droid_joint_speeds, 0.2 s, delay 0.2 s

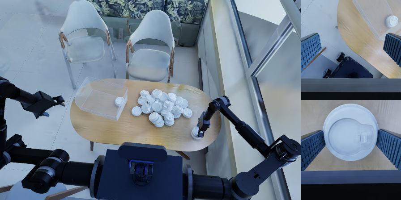R joints -8 36 -88 86 83 127, 431 -350 58, -1 0 -100, -100 5 1, 73. L joints -56 1 -105 77 -126 119, 308 497 426, 31 -1 -95, 61 -76 21, 84. Camera -133 -24 1296, 54 3 -84, 9 -100 3

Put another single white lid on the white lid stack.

[0.01, 0.02, 0.00, 0.00, 0.02, 0.01, 0.17, 0.00, 0.00, 0.00, 0.00, 0.00, 0.00, 0.00]
